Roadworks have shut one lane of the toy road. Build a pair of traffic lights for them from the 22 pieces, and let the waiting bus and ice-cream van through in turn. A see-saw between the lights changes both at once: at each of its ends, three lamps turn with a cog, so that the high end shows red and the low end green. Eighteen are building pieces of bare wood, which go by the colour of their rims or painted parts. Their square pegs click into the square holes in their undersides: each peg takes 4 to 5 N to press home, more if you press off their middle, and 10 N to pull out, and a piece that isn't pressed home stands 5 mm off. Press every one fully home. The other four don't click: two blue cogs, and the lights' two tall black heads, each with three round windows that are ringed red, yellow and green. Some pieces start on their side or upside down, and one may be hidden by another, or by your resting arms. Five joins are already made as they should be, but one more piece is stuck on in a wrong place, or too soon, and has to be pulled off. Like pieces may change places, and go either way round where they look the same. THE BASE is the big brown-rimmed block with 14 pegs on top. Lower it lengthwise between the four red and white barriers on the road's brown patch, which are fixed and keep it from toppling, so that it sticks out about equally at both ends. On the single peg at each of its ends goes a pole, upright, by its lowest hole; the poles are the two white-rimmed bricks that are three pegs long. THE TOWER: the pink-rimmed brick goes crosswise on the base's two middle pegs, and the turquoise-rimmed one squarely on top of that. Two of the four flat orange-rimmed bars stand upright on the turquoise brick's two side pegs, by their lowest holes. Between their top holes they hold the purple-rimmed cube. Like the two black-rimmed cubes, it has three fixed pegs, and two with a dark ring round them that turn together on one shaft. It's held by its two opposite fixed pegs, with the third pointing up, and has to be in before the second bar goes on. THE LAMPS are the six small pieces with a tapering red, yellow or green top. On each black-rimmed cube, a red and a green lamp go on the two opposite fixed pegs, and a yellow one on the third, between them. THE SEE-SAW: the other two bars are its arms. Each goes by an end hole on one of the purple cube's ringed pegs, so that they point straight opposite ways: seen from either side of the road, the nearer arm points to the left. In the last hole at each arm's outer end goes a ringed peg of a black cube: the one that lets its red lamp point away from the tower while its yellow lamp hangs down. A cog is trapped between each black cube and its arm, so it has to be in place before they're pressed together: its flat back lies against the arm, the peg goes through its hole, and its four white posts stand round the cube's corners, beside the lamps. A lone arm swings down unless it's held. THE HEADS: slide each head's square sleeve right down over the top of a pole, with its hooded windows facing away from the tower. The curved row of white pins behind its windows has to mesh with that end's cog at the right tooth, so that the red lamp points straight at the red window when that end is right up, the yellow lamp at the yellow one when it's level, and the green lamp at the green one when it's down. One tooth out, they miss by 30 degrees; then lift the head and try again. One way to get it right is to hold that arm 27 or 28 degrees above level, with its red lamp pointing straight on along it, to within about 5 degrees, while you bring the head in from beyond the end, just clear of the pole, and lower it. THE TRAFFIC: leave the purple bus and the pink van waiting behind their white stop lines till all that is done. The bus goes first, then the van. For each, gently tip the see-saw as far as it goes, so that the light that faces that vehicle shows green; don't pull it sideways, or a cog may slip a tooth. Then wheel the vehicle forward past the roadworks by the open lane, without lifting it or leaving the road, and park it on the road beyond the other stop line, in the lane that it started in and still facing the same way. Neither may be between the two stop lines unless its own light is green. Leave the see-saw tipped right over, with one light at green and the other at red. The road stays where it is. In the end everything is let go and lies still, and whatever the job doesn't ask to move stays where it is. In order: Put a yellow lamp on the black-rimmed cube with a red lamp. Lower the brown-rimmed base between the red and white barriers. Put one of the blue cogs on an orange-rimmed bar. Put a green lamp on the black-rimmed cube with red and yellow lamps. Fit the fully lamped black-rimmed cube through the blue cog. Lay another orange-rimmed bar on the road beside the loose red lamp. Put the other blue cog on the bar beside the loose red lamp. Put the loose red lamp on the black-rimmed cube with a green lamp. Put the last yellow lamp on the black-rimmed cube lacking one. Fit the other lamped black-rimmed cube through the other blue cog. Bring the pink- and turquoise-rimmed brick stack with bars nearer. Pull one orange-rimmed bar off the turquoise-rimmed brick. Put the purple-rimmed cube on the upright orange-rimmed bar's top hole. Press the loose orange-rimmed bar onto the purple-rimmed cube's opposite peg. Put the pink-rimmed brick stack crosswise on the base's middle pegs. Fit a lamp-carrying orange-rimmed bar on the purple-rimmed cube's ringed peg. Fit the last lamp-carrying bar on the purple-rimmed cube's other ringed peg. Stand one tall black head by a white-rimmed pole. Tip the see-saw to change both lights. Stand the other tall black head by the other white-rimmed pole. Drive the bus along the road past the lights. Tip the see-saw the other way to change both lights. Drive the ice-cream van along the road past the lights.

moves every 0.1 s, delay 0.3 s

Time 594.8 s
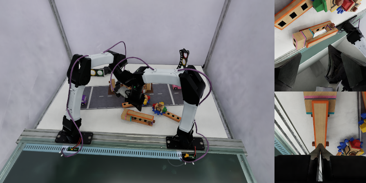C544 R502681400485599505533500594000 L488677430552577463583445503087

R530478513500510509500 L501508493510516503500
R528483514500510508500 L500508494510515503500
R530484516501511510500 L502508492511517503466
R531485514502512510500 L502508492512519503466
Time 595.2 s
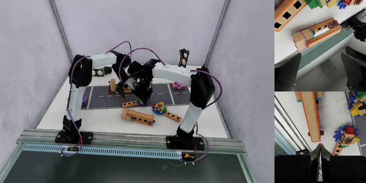C544 R510672403480598509542500591000 L491677427548579462583445490087

R525491511501509509500 L501507495510516503475
R528493512502511508500 L501506495511517503500
R529495511502511509500 L500507494511519503500
R522499508501508507500 L500507496510516503500
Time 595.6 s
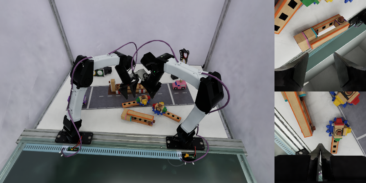C544 R519665409473595516555502583000 L492678423541583463581448473055

R526496512504510508500 L501506495510518503500
R526495514506511509500 L501506495511519503500
R520498511504508508500 L500506498509515503500
R525495515507510509500 L500506497510517503500
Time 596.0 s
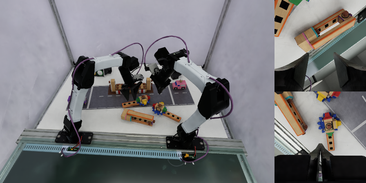C544 R530660414468591526569504572000 L493679418534587464574452454054

R524494517509510509500 L500506496511519503500
R519497515508508508500 L500505499509516503500
R524495517510510507500 L501504498510518502500
R525493518511510507500 L501504498510519503500
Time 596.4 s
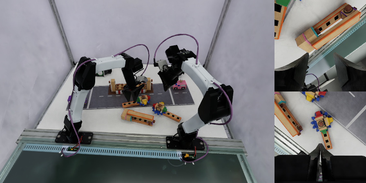C544 R538658417467588533577505563000 L494680416528590466568456441054

R521496516509508506500 L499504500509516503500
R526494517511510505500 L501503498509517503500
R527494518512509505500 L500504498510519503500
R523496516511507504500 L500503500509516503500
